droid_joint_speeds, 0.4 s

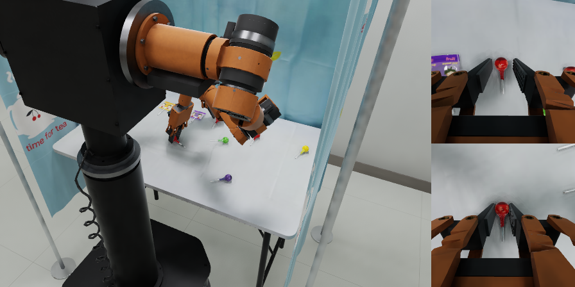R joints 140 -97 -144 -56 44 77 -27, 417 65 20, 10 32 -94, 96 -27 1, 23. L joints -130 -115 142 -29 -16 50 -46, 624 -34 30, 28 -26 -92, -9 -97 24, 37. Camera -544 -562 902, 71 33 -63, 43 -90 1

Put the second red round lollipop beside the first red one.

[0.08, 0.03, 0.09, -0.26, 0.00, 0.30, 0.16, 0.83, 0.04, 0.15, 0.04, -0.52, 0.00, 0.37, -0.09, 0.48]
